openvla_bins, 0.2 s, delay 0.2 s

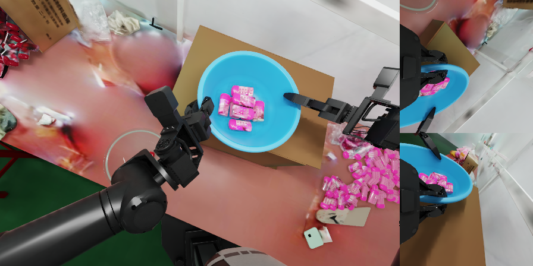R 292 -122 573, -58 -45 68, 75 3 66, 17. L 9 -99 525, 21 -63 75, 89 -19 -41, 18. Camera 910, 14 -20 -97

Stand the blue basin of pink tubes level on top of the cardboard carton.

134 123 131 127 129 131 0 133 121 131 127 127 131 0
